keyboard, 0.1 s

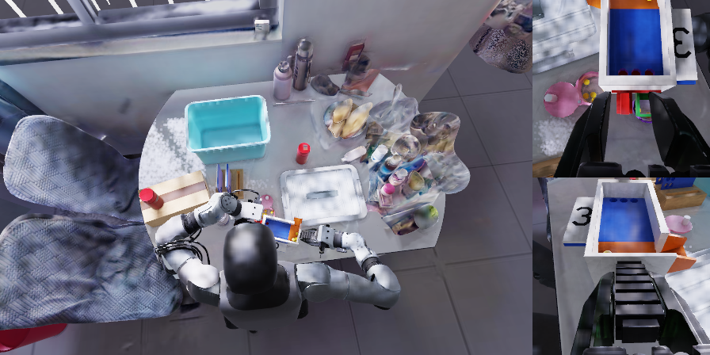R 126 982 180, -89 41 21, 22 0 97, 22. L -36 947 225, 60 78 -15, -25 1 -97, 32. Camera 1068, -1 93 37, 100 1 0

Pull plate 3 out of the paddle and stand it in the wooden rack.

R> x22 L> r3 w3 i2 e1 l1
